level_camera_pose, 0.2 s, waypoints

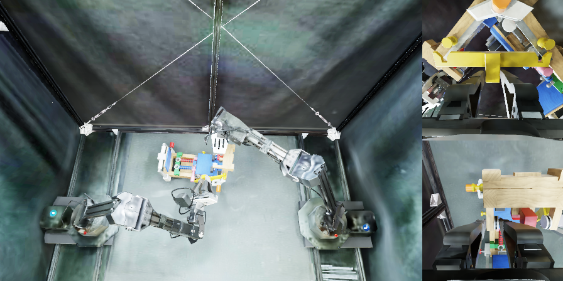R 56 1052 486, -1 100 0, -10 0 -99, 17. L 8 1117 371, 12 2 99, -69 72 7, 21. Camera 1236, 3 90 44, 100 -3 0
R514763372499600500490500401017 L502779343512502599431572507021

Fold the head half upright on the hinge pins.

R514763372499600500490500401001 L501780343511501599431572507009
